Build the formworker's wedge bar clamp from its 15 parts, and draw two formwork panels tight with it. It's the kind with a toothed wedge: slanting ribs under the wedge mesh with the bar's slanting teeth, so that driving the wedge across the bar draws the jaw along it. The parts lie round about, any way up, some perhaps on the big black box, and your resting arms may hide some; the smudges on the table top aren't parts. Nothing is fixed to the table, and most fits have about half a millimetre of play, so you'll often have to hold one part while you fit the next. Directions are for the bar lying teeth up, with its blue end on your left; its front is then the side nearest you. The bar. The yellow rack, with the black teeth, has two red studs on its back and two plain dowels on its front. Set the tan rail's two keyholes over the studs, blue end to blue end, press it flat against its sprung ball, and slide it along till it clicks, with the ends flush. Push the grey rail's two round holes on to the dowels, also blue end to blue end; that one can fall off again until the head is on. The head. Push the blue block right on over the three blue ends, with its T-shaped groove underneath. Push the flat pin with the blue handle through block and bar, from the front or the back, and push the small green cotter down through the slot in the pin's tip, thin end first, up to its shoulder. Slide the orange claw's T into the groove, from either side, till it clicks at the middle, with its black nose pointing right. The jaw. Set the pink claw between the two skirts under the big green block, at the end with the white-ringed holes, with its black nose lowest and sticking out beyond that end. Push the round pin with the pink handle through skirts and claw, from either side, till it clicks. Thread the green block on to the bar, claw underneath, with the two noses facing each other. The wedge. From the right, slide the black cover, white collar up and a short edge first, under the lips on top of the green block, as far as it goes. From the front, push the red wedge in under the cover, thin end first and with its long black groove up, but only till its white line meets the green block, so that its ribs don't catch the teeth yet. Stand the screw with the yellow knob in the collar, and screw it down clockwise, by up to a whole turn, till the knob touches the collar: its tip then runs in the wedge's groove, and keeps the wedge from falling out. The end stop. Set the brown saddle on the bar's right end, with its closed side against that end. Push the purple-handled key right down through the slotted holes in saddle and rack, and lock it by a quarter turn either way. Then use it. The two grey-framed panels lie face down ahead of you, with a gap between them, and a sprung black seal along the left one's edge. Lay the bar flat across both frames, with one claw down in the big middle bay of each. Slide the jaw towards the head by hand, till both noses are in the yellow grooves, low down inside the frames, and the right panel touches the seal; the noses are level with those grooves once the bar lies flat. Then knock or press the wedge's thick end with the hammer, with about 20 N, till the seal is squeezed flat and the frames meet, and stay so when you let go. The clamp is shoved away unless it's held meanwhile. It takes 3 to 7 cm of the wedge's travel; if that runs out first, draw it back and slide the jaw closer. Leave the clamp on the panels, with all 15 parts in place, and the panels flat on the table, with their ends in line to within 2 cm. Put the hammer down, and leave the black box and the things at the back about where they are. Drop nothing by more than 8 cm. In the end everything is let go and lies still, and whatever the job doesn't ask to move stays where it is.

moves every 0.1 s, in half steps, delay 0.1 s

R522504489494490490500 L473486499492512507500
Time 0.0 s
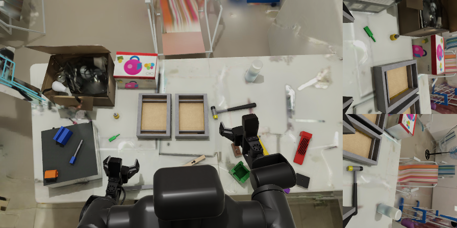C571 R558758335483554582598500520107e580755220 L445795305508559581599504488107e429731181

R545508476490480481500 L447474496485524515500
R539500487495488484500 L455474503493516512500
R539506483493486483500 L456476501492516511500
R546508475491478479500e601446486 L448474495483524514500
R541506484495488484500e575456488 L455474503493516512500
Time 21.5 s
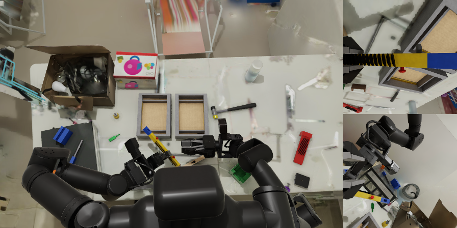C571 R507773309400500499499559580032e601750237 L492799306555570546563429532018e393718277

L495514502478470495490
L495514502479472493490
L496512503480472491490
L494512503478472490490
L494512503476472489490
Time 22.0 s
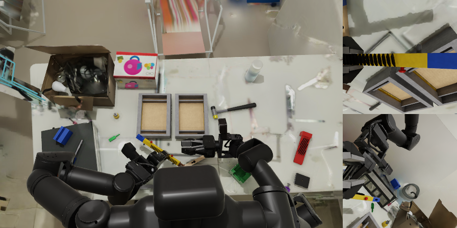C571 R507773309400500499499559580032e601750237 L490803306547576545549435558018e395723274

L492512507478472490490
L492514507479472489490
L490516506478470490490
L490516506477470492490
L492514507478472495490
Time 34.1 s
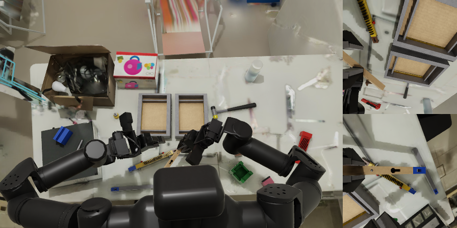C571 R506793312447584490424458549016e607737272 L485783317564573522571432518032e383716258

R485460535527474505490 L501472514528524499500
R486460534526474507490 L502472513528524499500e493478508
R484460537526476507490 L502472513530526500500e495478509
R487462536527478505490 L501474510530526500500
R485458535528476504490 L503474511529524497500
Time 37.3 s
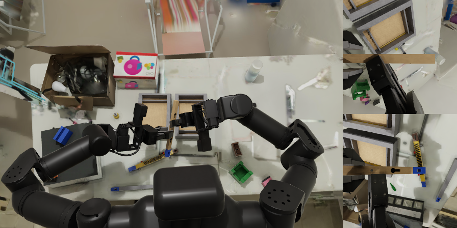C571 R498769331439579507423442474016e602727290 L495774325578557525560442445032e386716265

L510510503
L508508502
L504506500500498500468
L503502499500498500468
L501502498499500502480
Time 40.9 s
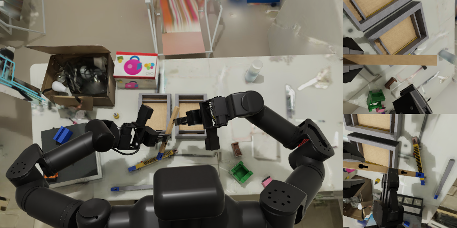C571 R504761331439579508423442474030e607723289 L491783322569570517562453437016e388717269

L470544488501520528490
L468544487501520528490
L470544488503518529490
L471544486503518529490
L472544485501520528490
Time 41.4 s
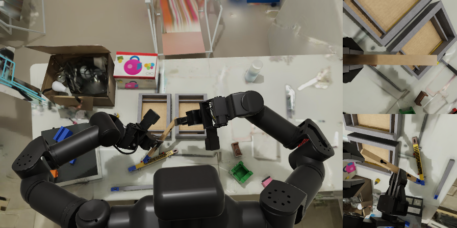C571 R504761331439579507423442474030e607723289 L483795318551586507560471426016e392717275

L469544486501520528490
L468544487501520528490
L469546486502520530490e527500535
L469546486502518530490e529502534
L482526490500512516490
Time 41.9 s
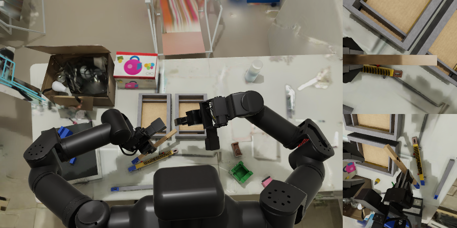C571 R504761331439579507423442474030e607723289 L475805315529596502553485416016e397718282

L485522494500510513490
L481528494501512519490
L482528490501512519490
L489516494500506509490
L490514497501504507490
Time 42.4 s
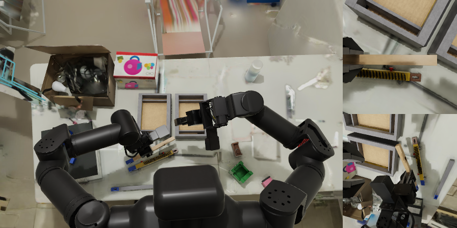C571 R504761331439579507423442474030e607723289 L470813312512599500544494410016e402719287

L489516496501506510490
L492516493500506509490e514492517
L493514496501506507490e513490518
L490510501501506507490
L492510498501504507490
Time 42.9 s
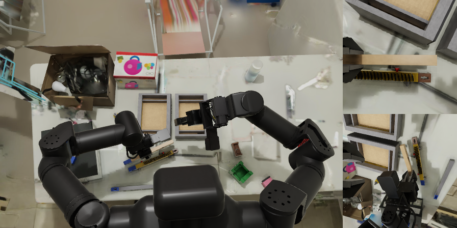C571 R504761331439579507423442474030e607723289 L467816311506600500540497408016e405719289

L492512498501504507490
L496510495499504506490
L497506496
Le503492506
Le500492504
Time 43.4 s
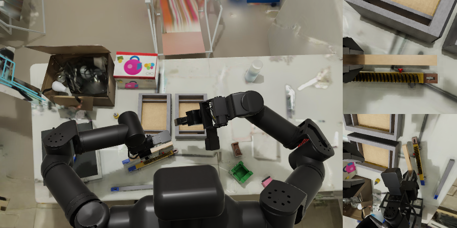C571 R504761331439579507423442474030e607723289 L466818310501600500537499407016e407719291

hold
hold
hold
L501514503
L499522502
L499524497
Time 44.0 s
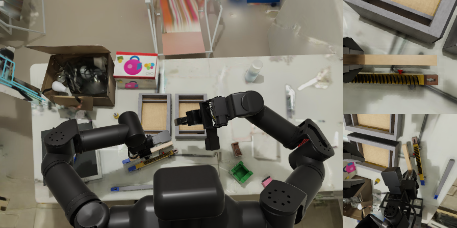C571 R504761331439579507423442474030e607723289 L466819311501600500537500407016e407719291

L500520496
L502516496
L499516497
L501514498
L499514497
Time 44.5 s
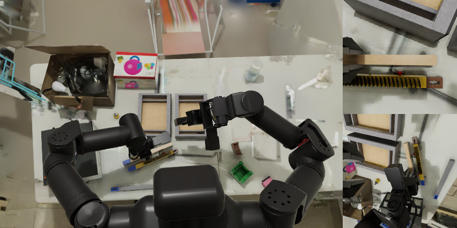C571 R504761331439579507423442474030e607723289 L466823311501600500537500407016e408720291

L501514498
L499508497500500500514
L501504498500500500507
L501502498500500500505
hold
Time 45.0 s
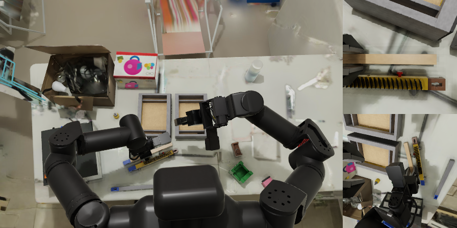C571 R504761331439579507423442474030e607723289 L465825311501600500537500407024e409721291

Le502494505
Le502492505
hold
hold
hold
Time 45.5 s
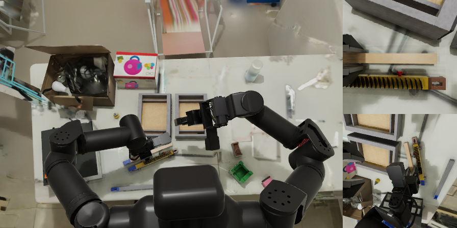C571 R504761331439579507423442474030e607723289 L466825311501600500537500407023e408720292

hold
L503470499502500496500
L505442498501500494500
L512458500506500485500
L517488498511500481500
L512502486507500483500
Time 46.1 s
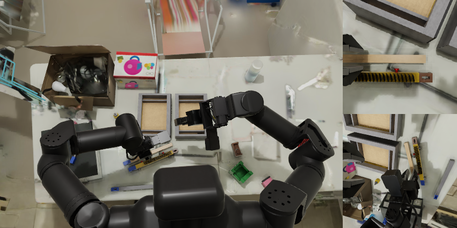C571 R504761331439579507423442474030e607723289 L467818311507600503537500407023e405717290

L507504488500500491500
L505502491502500492540
L510502494505500487540
L509504487503500486531
L511504488505500487512
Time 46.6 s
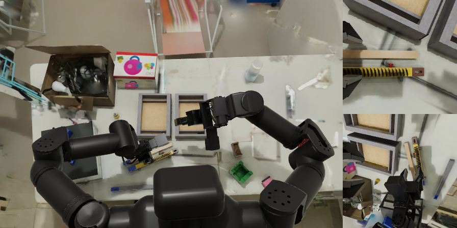C571 R504761331439579507423442474030e607723289 L470819310519598508538500407053e399717285

L507502490502500492500
L500502491
hold
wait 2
L501516498
L501532498
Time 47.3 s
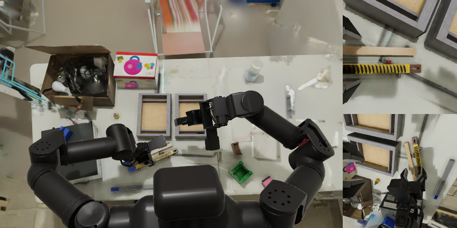C571 R504761331439579507423442474030e607723289 L472819309524596510538500407065e397717282

L500542496
L502542496
L501524494
L501508489
L503500490
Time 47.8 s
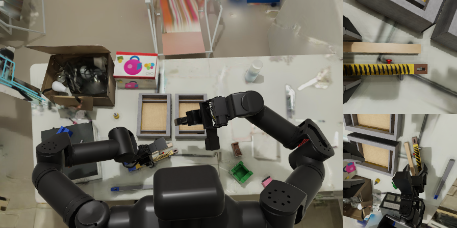C571 R504761331439579507423442474030e607723289 L472827308524597509538499407065e399721283

L504498489
L503498490500500500494
L501500489500500500494
L502500488499500502493
L502498488
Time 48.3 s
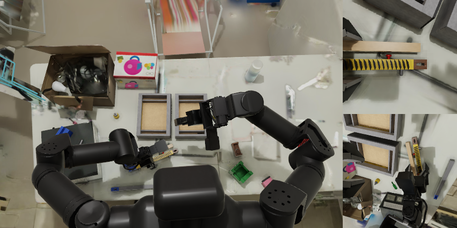C571 R504761331439579507423442474030e607723289 L473827306524596510538500407060e399721282

L506498489498502499495
L506498489
L504498489500500500495
L504500489
L500498496500500500489
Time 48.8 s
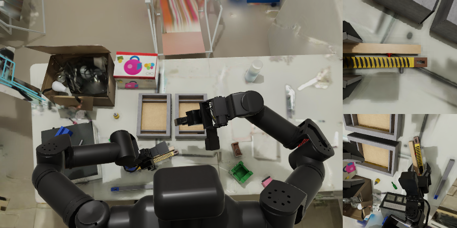C571 R504761331439579507423442474030e607723289 L474826304524597510537500407054e399721282

L495496504500500500490
L495496509500500500485
L494496511500500500490
L496498507500500500487
L497500505500500500490
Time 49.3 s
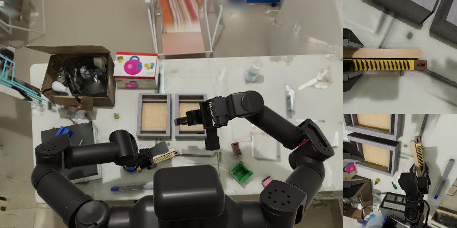C571 R504761331439579507423442474030e607723289 L474826304525596509537499407037e399721282

L498500504500500500493
L498500504502500501493
L498500504502500501494
L498500504500500500504
L499500502499500502490
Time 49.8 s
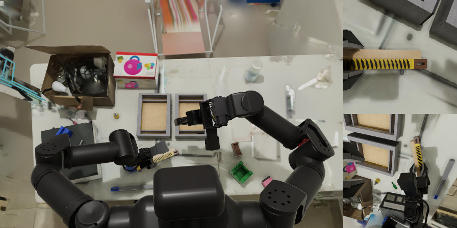C571 R504761331439579507423442474030e607723289 L473826304525596509537499407034e399721282

hold
L498500504502500501504
hold
hold
hold
